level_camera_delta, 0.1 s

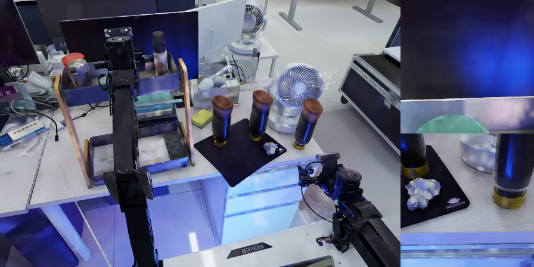R 399 764 638, -21 26 94, 98 3 21, 88. L -235 419 792, -24 21 95, 97 1 24, 40. Camera 867, 0 69 73, 100 0 0

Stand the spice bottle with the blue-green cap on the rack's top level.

R500500500 L499516502498500498460
